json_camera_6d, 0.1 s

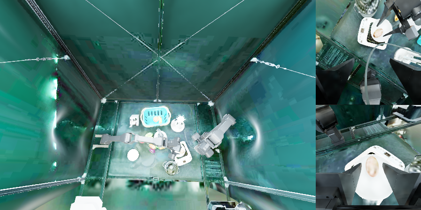R 192 398 1115, 73 49 48, -36 87 -35, 52. L 319 331 1010, -19 49 85, -58 -76 31, 86. Camera 1262, 2 -44 -90
{"right": {"position": [0.192, 0.398, 1.115], "rotation": [0.586, -0.081, -0.807, -0.356, 0.868, -0.345], "gripper": 0.052}, "left": {"position": [0.319, 0.331, 1.010], "rotation": [-0.792, 0.434, -0.429, -0.580, -0.755, 0.306], "gripper": 0.086}}

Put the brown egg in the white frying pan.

{"right": {"position": [0.172, 0.375, 1.075], "rotation": [0.576, -0.086, -0.813, -0.351, 0.872, -0.341], "gripper": 0.086}, "left": {"position": [0.319, 0.331, 1.010], "rotation": [-0.792, 0.434, -0.431, -0.580, -0.755, 0.306], "gripper": 0.086}}
